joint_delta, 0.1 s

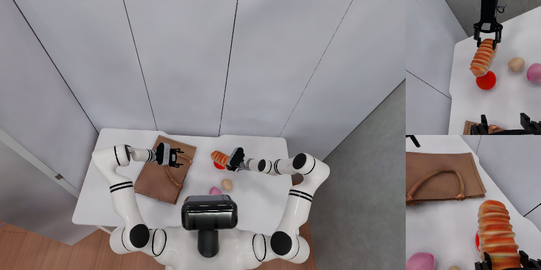R joints 87 67 -19 90 -9 -6 -72, 448 -116 175, 43 37 -82, 85 -47 24, 49. L joints -87 -64 48 -74 -68 -52 176, 431 148 226, 31 -65 -69, -91 0 -41, 55. Camera -108 29 1351, 52 1 -85, 5 -100 2

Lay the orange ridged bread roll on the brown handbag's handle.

R538524496489499517501481 L479488507501511512492500
